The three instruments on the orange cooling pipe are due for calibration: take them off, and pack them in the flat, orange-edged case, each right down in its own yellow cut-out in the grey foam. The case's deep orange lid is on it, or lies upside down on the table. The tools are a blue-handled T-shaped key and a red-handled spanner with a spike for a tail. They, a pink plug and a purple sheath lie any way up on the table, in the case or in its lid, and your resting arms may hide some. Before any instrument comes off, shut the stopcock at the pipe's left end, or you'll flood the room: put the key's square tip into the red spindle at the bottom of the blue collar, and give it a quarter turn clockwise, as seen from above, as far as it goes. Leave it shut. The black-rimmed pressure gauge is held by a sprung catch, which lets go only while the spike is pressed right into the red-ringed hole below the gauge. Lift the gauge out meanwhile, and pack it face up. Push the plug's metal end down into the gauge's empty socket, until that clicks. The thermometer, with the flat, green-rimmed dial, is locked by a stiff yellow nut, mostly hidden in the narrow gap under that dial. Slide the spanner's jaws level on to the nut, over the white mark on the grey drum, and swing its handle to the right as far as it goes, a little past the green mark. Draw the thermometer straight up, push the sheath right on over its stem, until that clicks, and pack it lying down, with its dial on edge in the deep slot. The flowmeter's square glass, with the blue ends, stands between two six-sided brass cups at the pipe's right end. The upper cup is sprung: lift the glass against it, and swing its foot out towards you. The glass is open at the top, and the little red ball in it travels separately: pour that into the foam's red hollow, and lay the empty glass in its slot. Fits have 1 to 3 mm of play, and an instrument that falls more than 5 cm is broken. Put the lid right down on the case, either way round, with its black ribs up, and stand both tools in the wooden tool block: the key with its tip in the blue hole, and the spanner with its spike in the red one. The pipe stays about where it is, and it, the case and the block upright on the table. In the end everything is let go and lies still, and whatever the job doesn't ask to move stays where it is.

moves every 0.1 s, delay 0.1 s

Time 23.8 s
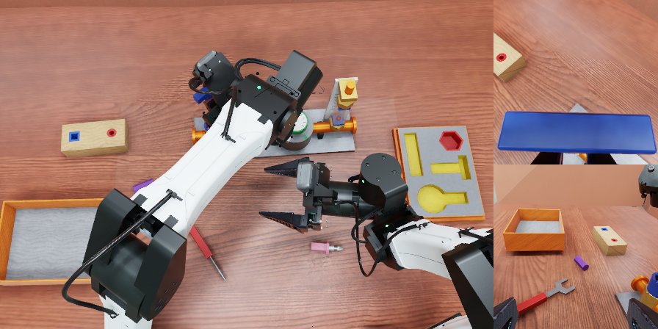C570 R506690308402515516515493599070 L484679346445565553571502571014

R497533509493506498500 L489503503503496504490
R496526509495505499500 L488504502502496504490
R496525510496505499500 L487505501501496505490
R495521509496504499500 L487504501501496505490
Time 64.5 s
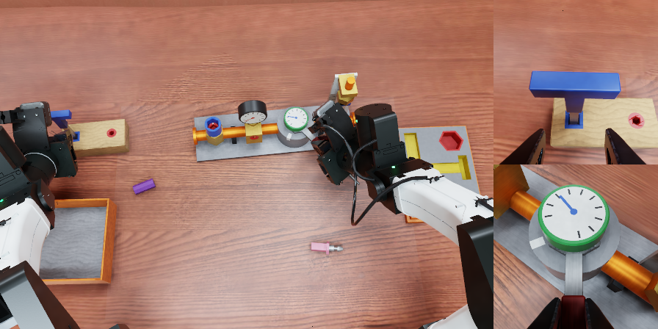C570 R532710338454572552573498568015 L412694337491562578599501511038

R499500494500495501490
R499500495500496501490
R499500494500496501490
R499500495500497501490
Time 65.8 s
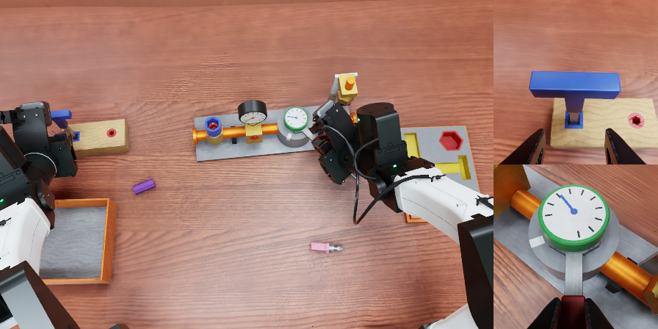C570 R533710339453572551572498569015 L412694337491562578599501511038

R503499502500494501490
R502499501501495500490
R501499500501496500490
R501499500502496499490
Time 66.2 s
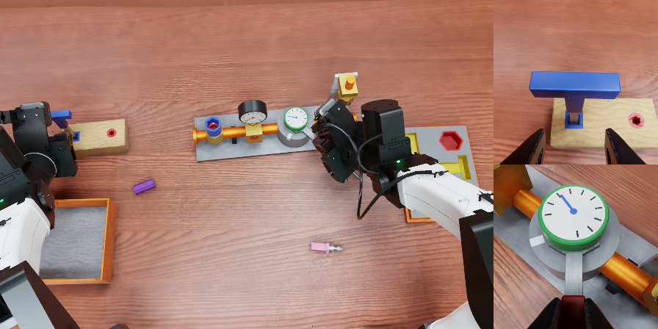C570 R533710339451572550571499571014 L412694337491562578599501511038

R501499500502496499490
R502499500502496499490
R502500500502496499490
R501499500502497499490
R501500500501497499490
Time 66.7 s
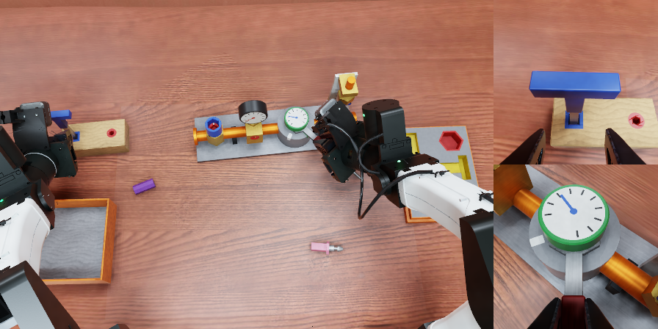C570 R533710339450572549570499571014 L412694337491562578599501511038

R500500500501497500490
hold
hold
hold
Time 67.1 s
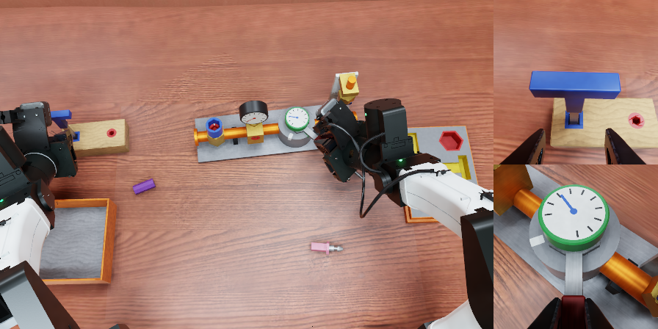C570 R534710339450571549569499572014 L412694337491562578599501511038

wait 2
R496499498501502499490
R494499496501505500490
R493498495501507500490
R493499494501512500490
R492498492500516500490
R493498493500514501490
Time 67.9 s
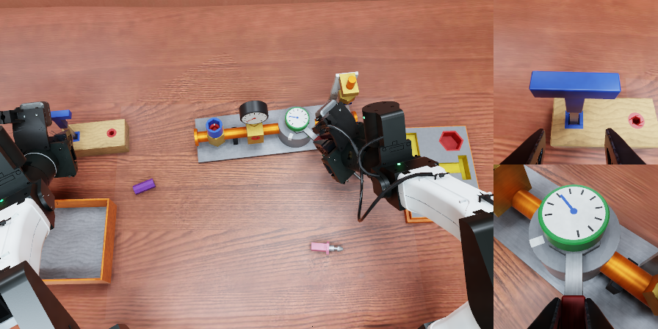C570 R533710339453571553572496569015 L412694337491562578599501511038

R495498494499511502490
R496498494498509503490
R496498494498508503490
R496498494498507503490
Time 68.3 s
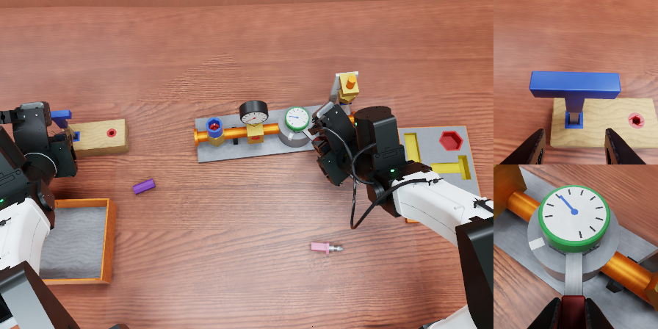C570 R532710338456571555575495566015 L412694337491562578599501511038

R496498494498507503490
R497498495498506504490
R497498495498505504490
R498498497498503504490
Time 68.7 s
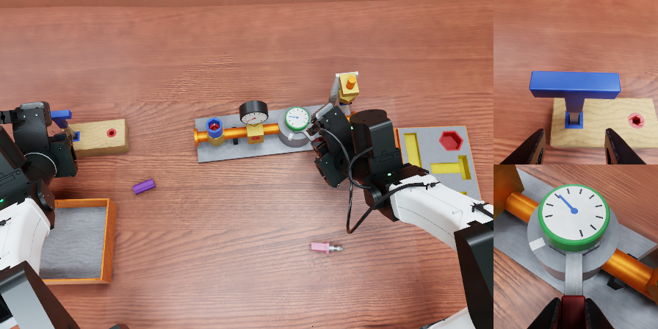C570 R532710338459571557578496562015 L412694337491562578599501511038

R498498498499501503490
R498498499
R498498499
R498499500
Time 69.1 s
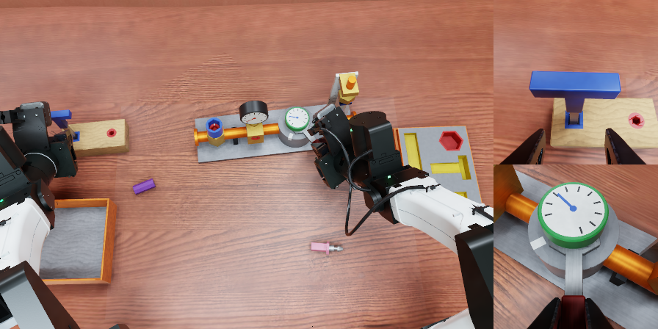C570 R532710337459571557580498561015 L412694337491562578599501511038

hold
hold
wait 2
R500500498 L510492497505505503500
R501501497 L521484494510511506500
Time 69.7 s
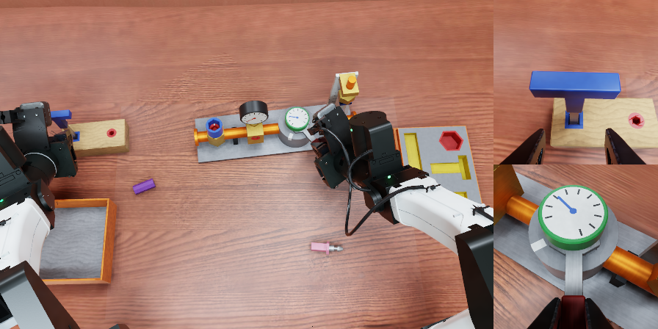C570 R532709337459571557580498561015 L412694337491561579599501511038

R502501496 L531478491514516507500
R503502496499500499490 L538476491515520507500
R506501494 L540478491515521507500
R508501491 L542480490514522507500
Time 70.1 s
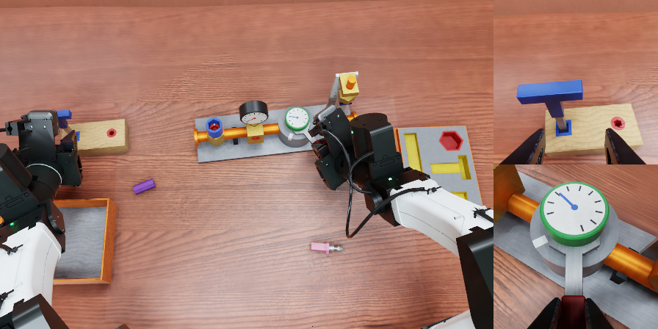C570 R532709336459571557580497561015 L419686334496545589600510499038

R511502488 L543480490514523507500
R511503486 L545480490515523507500
R511503485 L545480490515524507500
R511502485 L546481489514524507500
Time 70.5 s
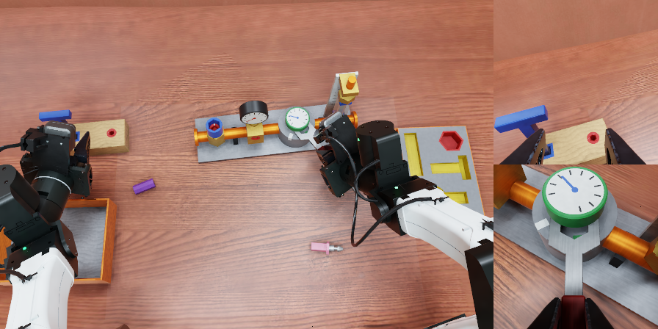C570 R536709332459571557580498560015 L430677330512527595596522482038

R511502485 L545481488514524507500
R511503484 L546480488515523507500
R511503484 L545481487514523507500
R510504484 L545483486513523507500
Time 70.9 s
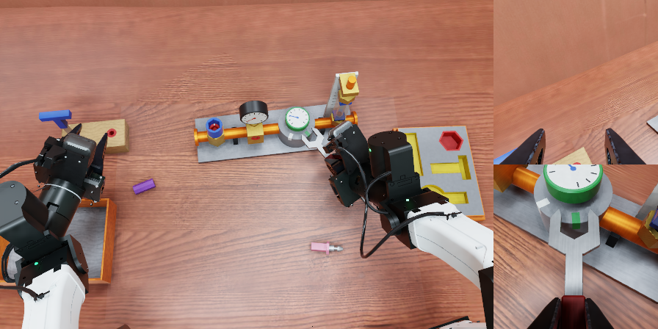C570 R539709327459571558580497559015 L440669327528512595589535469038

R503497477494498502490 L544483486514523508500
R495490469490497504490 L544483486514523508500
R487480468488498507490 L540487486512521507500
R482475470487499510490 L536489487510519506500
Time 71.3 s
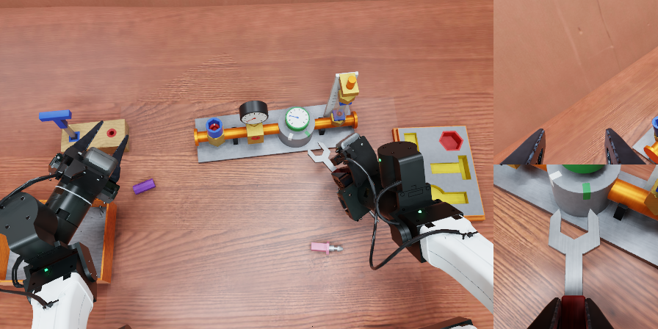C570 R541707318458576551580504560015 L450662324544500590579547461038

R478473474488500511490 L532491488508517505500
R475466480489501512490 L531491488508516505500
R474461481489501512490 L530490488509516505500
R475463481488501512490 L529492489508515505500
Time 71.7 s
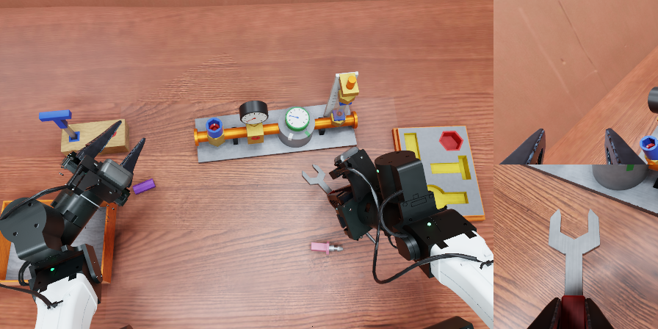C570 R535699306452580537579522557015 L459656321557491581569558457038

R473462483487502513490 L531492488508516505500
R471461484484502514490 L532490488510517506500
R476467490487501512490 L526494491507514504500
R474465495486501513490 L527494491507515505500
